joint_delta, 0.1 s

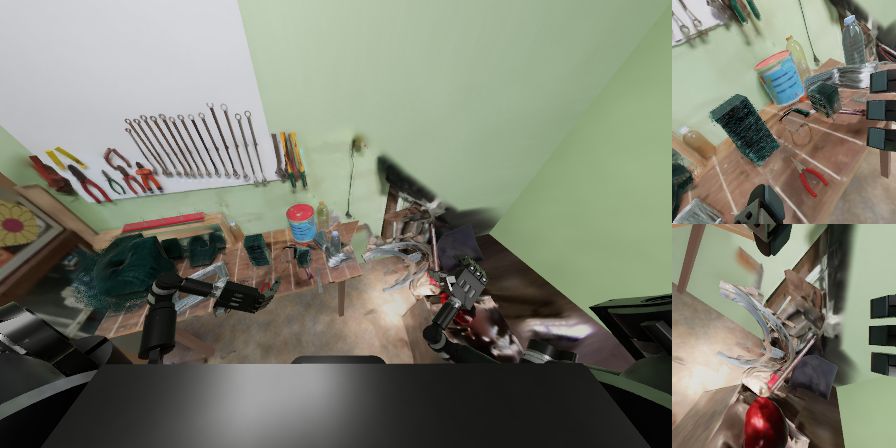R joints 105 -69 -125 -33 97 -92 -13, 524 -481 235, 61 19 -77, -19 98 9, 114, tips -112 -40 144, -161 -173 131, -137 -196 131, -110 -214 122. L joints -75 -67 -141 87 -68 -110 -2, 472 405 205, 90 28 -34, 28 -96 -4, 114, tips -112 41 144, -161 174 130, -136 197 129, -109 215 122. Torso joints 164. Base. Camera 40 2 991, 73 1 -68, 0 -100 -1

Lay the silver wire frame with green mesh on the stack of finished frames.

Ri500500500r501501500 Lt500500500i500500500m501499500r500500500 B510496496
